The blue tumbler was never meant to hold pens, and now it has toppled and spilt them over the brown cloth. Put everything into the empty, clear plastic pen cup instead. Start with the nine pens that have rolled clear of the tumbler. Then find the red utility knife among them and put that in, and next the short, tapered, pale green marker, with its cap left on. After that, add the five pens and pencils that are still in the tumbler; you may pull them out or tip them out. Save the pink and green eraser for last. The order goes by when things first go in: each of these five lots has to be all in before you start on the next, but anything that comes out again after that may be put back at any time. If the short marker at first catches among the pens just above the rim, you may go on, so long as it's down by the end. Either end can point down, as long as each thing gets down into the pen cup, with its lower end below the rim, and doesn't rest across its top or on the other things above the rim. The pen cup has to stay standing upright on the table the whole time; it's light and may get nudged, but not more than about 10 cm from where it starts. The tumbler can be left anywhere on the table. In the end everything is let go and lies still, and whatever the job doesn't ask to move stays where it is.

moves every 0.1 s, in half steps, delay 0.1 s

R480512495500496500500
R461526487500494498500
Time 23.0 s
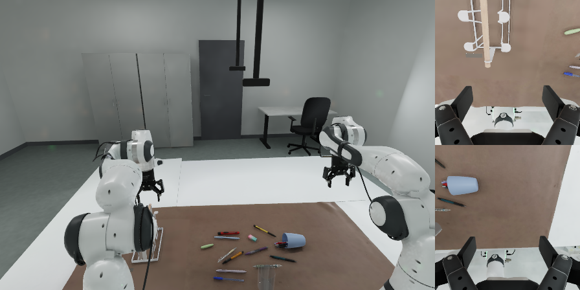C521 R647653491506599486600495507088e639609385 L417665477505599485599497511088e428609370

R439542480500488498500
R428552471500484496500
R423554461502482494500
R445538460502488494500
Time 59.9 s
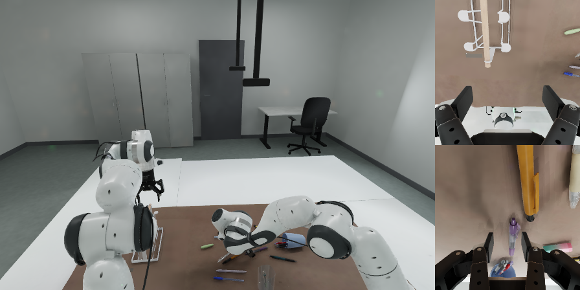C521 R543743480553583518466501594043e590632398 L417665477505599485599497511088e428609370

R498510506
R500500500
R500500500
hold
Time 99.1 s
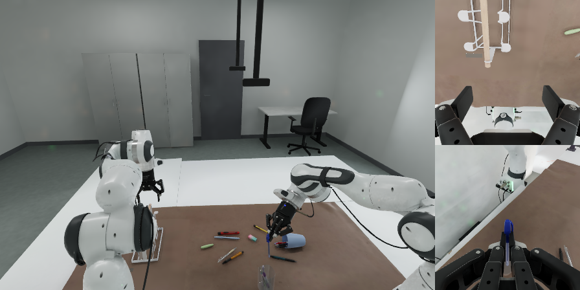C521 R551680436440559446433500574007e642606369 L417665477505599485599497511088e428609370

R504484474497504516493
R504482474497504516493
R504482474497504516493
R504482474497504514493
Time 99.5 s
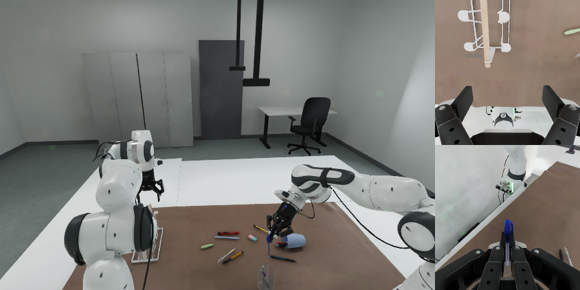C521 R551681435439557446433499574007e642606369 L417665477505599485599497511088e428609370

R508486476499504512493
R508490478499502508493
R505494484
R503498492
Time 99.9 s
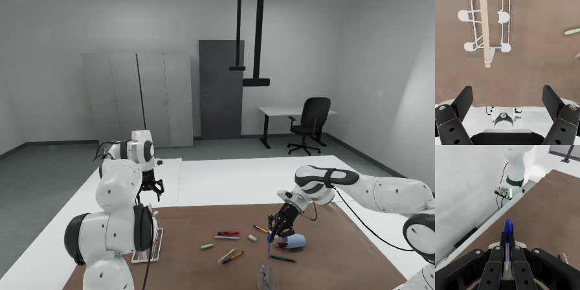C521 R552679433435553446434496575007e644606366 L417665477505599485599497511088e428609370

hold
R498504506
R495504508
R495504508
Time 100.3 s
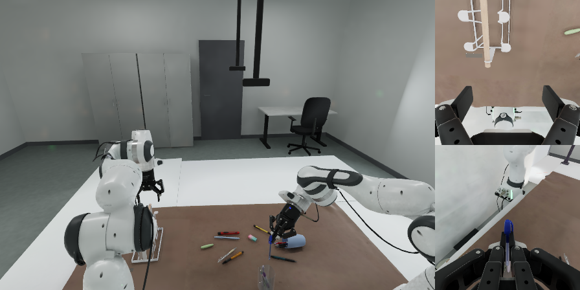C521 R552678431434553446434495575007e645606364 L417665477505599485599497511088e428609370

R495504508
R495504508
R495504508
R495504508
R496504506
R496502506
R498500504
R498498504
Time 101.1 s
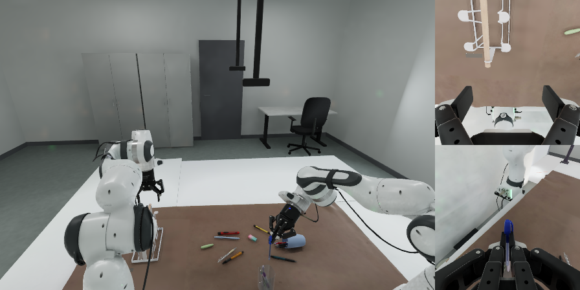C521 R552679432434553446434496575007e645606365 L417665477505599485599497511088e428609370

R498498502
hold
hold
hold
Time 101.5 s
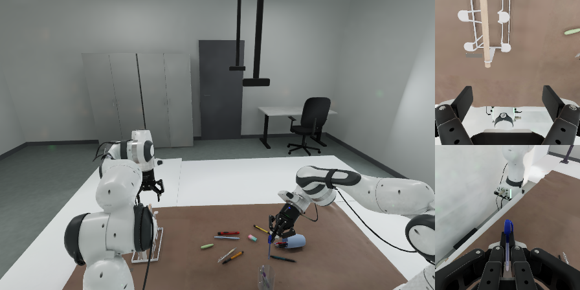C521 R552679433434553446434495575007e644606366 L417665477505599485599497511088e428609370

hold
R500518496
R500540496
R500568496
R500592496
R500590494
R499594490
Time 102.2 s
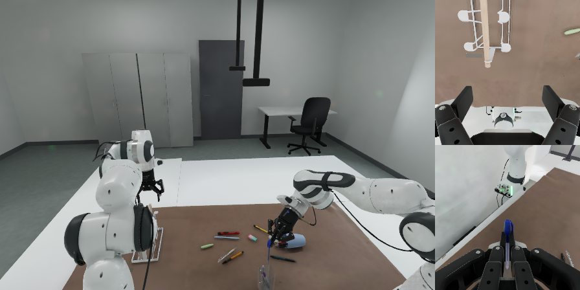C521 R552687433435553445433495574007e642606369 L417665477505599485599497511088e428609370

R497594486
R497582486
R497576484
R497568484
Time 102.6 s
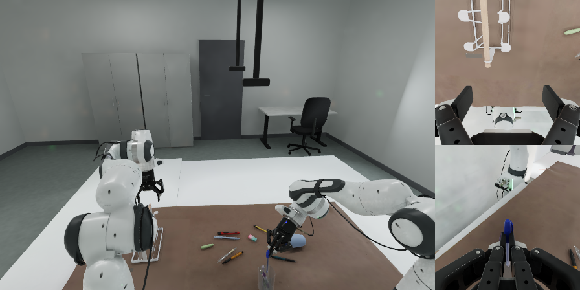C521 R551699432435553445433496574007e639606373 L417665477505599485599497511088e428609370

R497560484
R497552484
R497544486
R499534488
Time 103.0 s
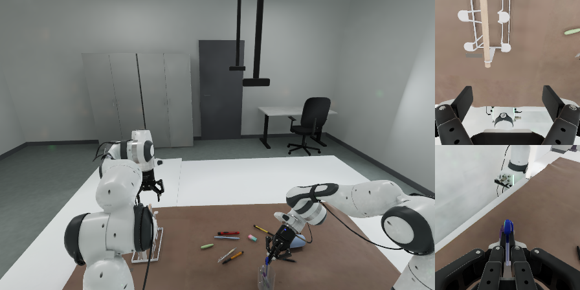C521 R551708431435553445433496575007e636607376 L417665477505599485599497511088e428609370

R499528488
R501526490
R501526490
R501526490
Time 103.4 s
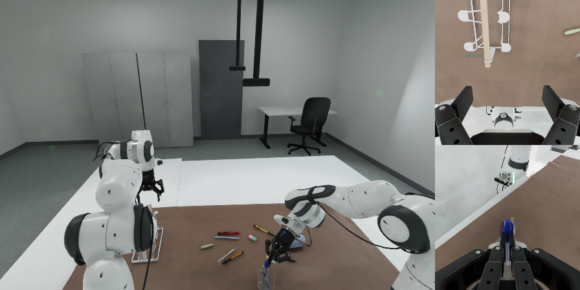C521 R550711431435553445433496575007e635607378 L417665477505599485599497511088e428609370

R501528488
R501522488
R501516488502502498514
R501510490502502498512
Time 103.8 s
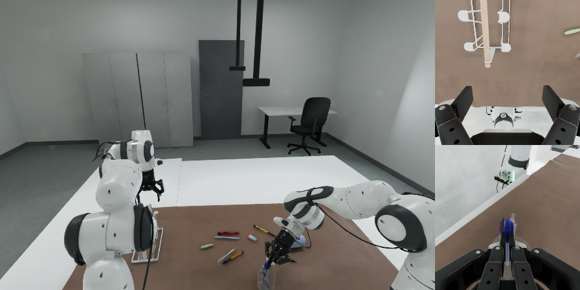C521 R550714431435553445433496575007e634607379 L417665477505599485599497511088e428609370

R501508490502502498512
R501506490
R503506490
R503504490
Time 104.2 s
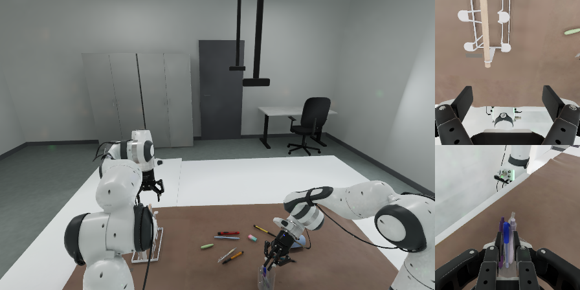C521 R550714431435553445433496575019e634607379 L417665477505599485599497511088e428609370

R503500492
R502496494
R502494496
R502492498
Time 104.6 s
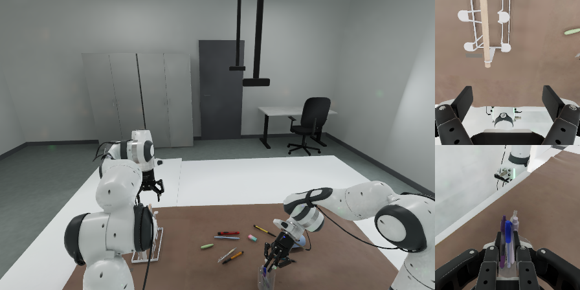C521 R550716430436554445434497575019e634607379 L417665477505599485599497511088e428609370

R502492498
R502494498
R502496498
hold
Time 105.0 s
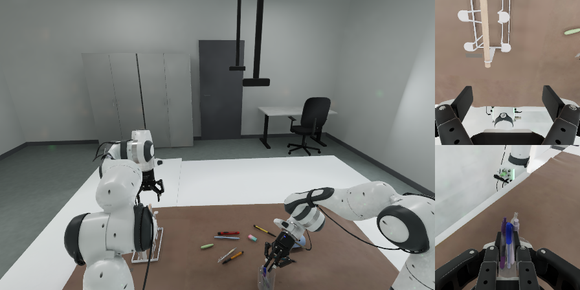C521 R550715430435554446434496575019e634607378 L417665477505599485599497511088e428609370

hold
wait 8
R509482511
R519462517
R526446526499504486500
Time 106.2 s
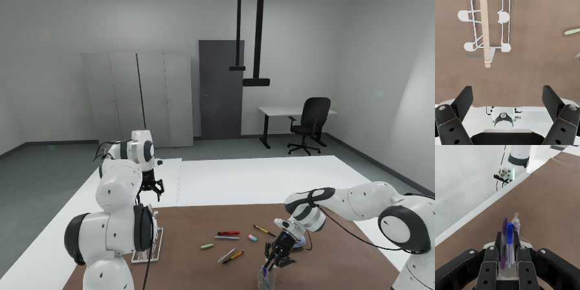C521 R551714430435554447434495575019e635607377 L417665477505599485599497511088e428609370

R532434528498504470500
R536438531497506456500
R534446528498506448500
R532460530500508444500
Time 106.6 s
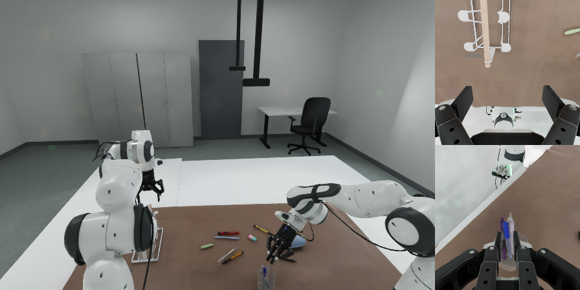C521 R554707434439561449439505579019e638606374 L417665477505599485599497511088e428609370

R532472532500508442500
R531482538500508442500
R533486544502510442500
R533494550502512442507
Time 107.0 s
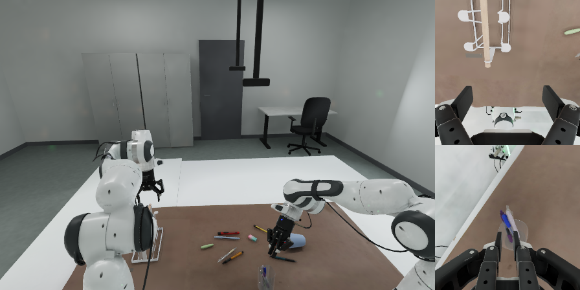C521 R557703438454575452447520583019e638606371 L417665477505599485599497511088e428609370

R532500556502512442507
R532510560504512442511
R530520566504514442505
R529528570504514440508
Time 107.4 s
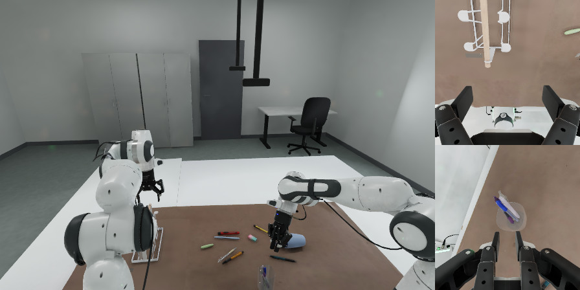C521 R561701444471586458462530587028e636606373 L417665477505599485599497511088e428609370

R529534572504516440505
R529538574506516442508
R529542574508516442505
R529546574510516443508
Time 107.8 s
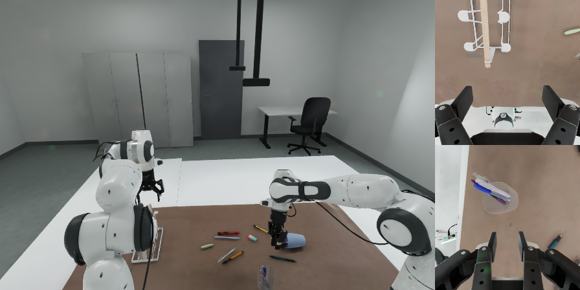C521 R564705451491593463479534592036e631607378 L417665477505599485599497511088e428609370

R529550572512516443505
R525554570514518445505
R523556568516518445500
R522560566516518445500
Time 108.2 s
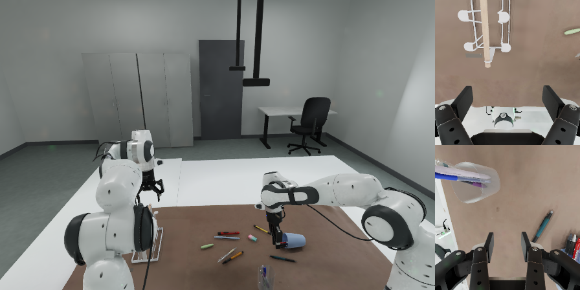C521 R569713459511595469498531595043e625610386 L417665477505599485599497511088e428609370

R522562564518516445500
R518564559520516445500
R518566557522516445500
R514566553524516446500
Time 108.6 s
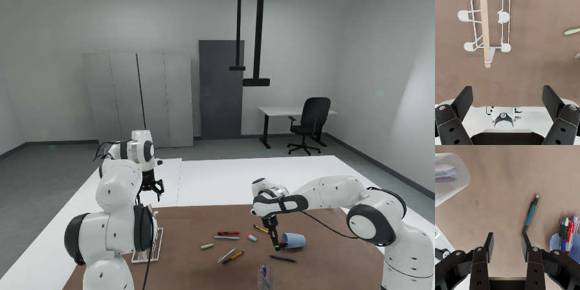C521 R572722466530592476515521597043e618614393 L417665477505599485599497511088e428609370

R513566549524516446500
R509566543519512457500
R505562538514506469500
R506554534510502477500
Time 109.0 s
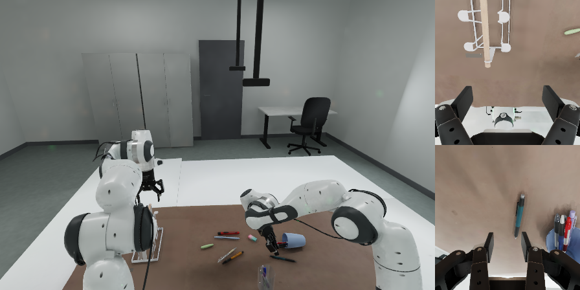C521 R573732469547586481526507596043e610619399 L417665477505599485599497511088e428609370

R508544533507500482500
R504532530507498486500
R502528530507496490500
R500524528507496492500
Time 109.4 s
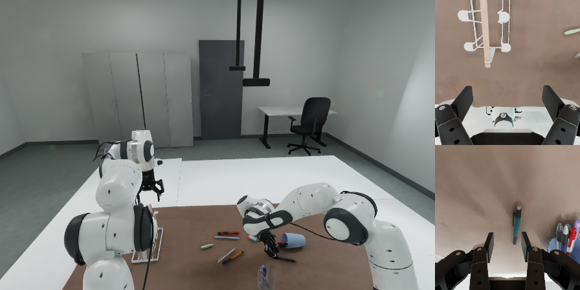C521 R574738470552583481529503596043e607623402 L417665477505599485599497511088e428609370

R500524528505496492500
R500520526505496492500
R500522524505496492500
R500524524505496492500
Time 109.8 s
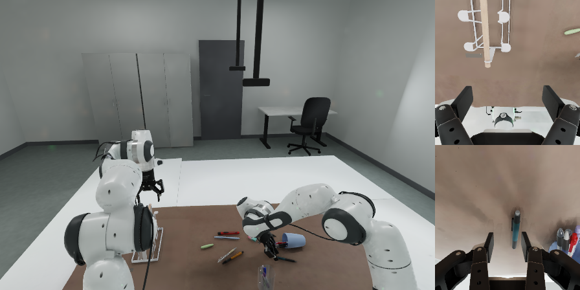C521 R574741470552583481530503595043e606624403 L417665477505599485599497511088e428609370

R500524524505494492500
R500520524505494492500
R502516524505494492500
R502510524505494492500
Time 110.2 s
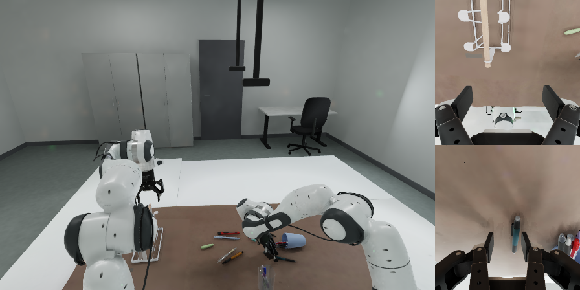C521 R574743470552583481530503595043e605625404 L417665477505599485599497511088e428609370

R502508524505496492500
R500508524505496492500
R500508524505496492500
R499508520504496494500
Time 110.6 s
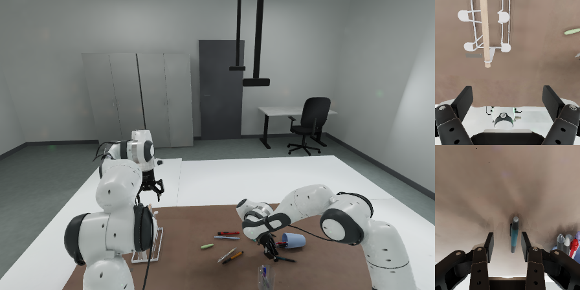C521 R575743471553583482529502596043e605625404 L417665477505599485599497511088e428609370

R499506514
R499502508
hold
R502496500
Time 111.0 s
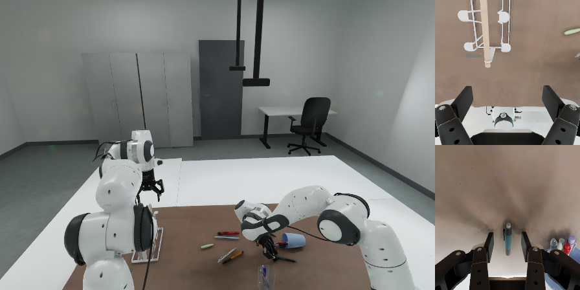C521 R574744473555582485527500596043e603627405 L417665477505599485599497511088e428609370

R502496498
R502496496
R502496496
R502496496
R502496496
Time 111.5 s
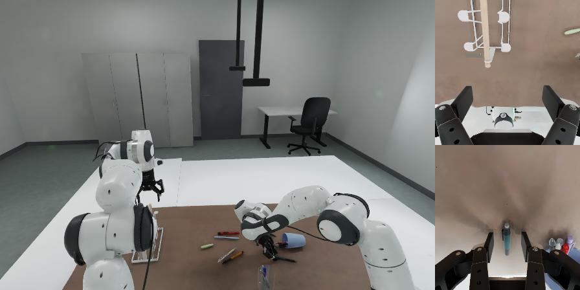C521 R574744474555582485528500596043e603627406 L417665477505599485599497511088e428609370

R500496496
R500496496
R500496498
hold
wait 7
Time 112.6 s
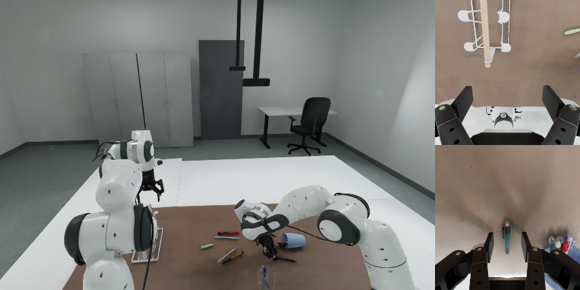C521 R574743473555582485528499596043e603627405 L417665477505599485599497511088e428609370

R502502496
R502502496
R502502496498500500460
R502502496498500500460
R500502498498500500460
R500504498500500500473
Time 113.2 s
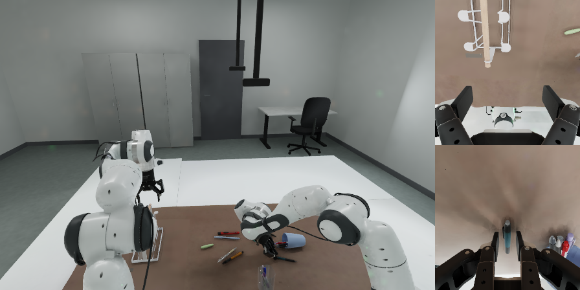C521 R574743473555582484528500596020e604627405 L417665477505599485599497511088e428609370

R500504498500500500488
R500504498500500502492
R500504500500500502492
R500504500500500502492
R500504500
R500504500
R500504500
R500504500
R498488498
R498472498498498504492
R496428496493494512492
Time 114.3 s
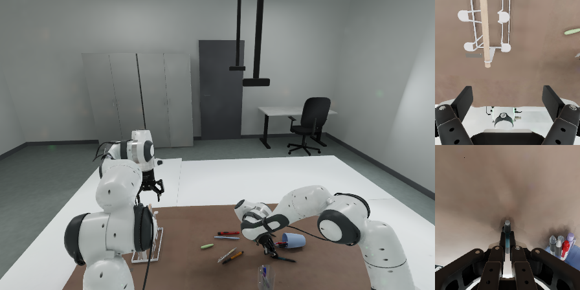C521 R575743473555582484528500596008e604626405 L417665477505599485599497511088e428609370

R495386492489490519492
R491350479482488531492
R490332469475484538492
R487330457475482544492
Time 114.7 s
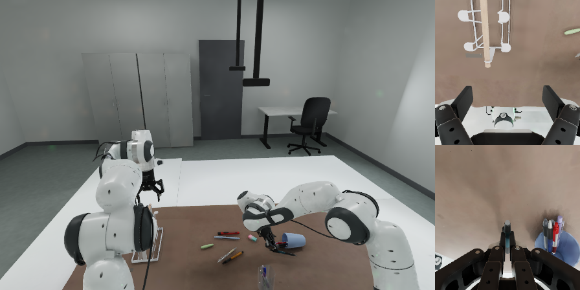C521 R573730473549586483522506597008e609621401 L417665477505599485599497511088e428609370

R485338449475480546492
R480354442475478546492
R478366436477476547492
R474378434479476547492
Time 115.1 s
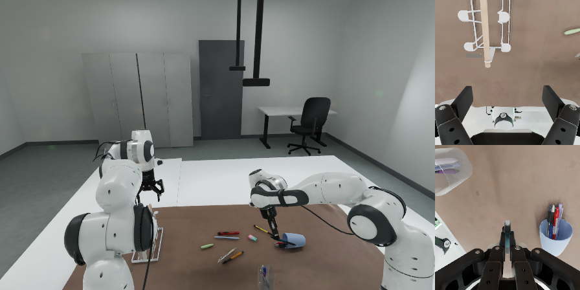C521 R571706468530593477508521597008e620613391 L417665477505599485599497511088e428609370

R473386432479476547492
R473396430481476547492
R473404428483476549492
R473416428485474549492
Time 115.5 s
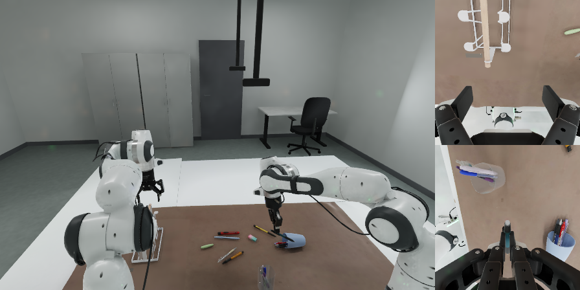C521 R567690459511595472491529595008e627608382 L417665477505599485599497511088e428609370

R475422426484474551492
R475434426486474551492
R477440426488476551492
R479452430490476551492
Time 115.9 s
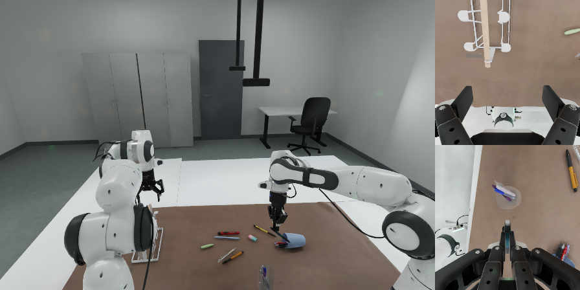C521 R562680450492594466471530591008e633606374 L417665477505599485599497511088e428609370

R476460434492476554492
R476472440494478556492
R476480442496478556492
R480490448498480556492
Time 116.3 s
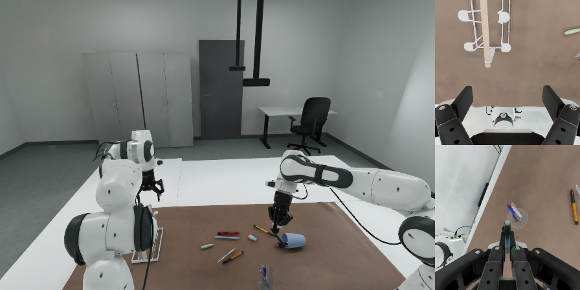C521 R559675441473588460453524585008e639606366 L417665477505599485599497511088e428609370

R479494452498480556492
R484494465499486542492
R486496471501488538492
R484496475502488536492
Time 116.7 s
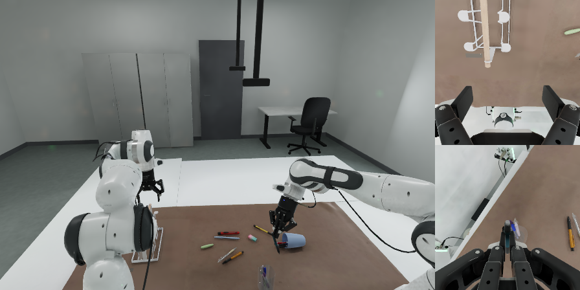C521 R557677436458580457441513580008e644606361 L417665477505599485599497511088e428609370

R482496477501488538492
R485492481500492530492
R487492485500494524492
R487492489500496522492
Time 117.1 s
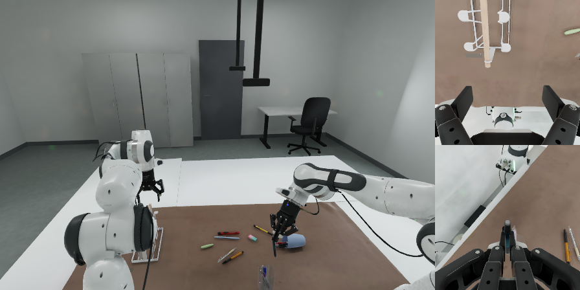C521 R557679434449573455436504577008e646606360 L417665477505599485599497511088e428609370

R485492489500496522492
R487492491501496520492
R489488491501496516492
R488482493501498512492
